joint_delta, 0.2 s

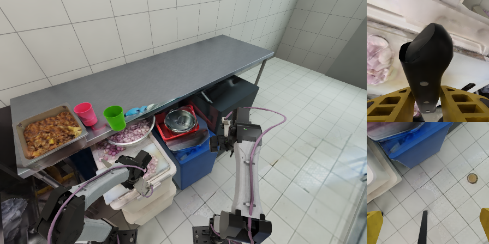R joints -13 77 97 -83 -5 -10, 273 -276 309, 45 0 -89, -2 -100 0, 94. L joints -29 81 50 -55 -21 96, 236 168 88, 24 28 -93, -82 57 -4, 23. Camera -127 -69 877, 70 -4 -71, -5 -100 1

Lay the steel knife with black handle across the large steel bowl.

L485557679330482348477
